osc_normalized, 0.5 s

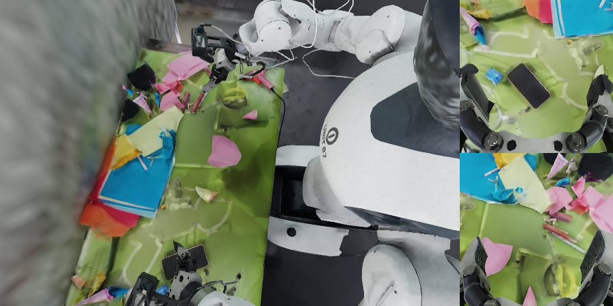R 448 -218 251, 75 25 -62, 25 -96 -9, 113. L 444 321 258, 72 -19 -67, -23 -97 2, 115. Camera 304 177 869, 4 -26 -97, -99 -14 0

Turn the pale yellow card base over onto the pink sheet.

[-0.049, 0.131, -0.060, 0.155, 0.071, 0.173, -0.73, -0.082, -0.254, -0.225, 0.036, 0.176, 0.017, -0.80]
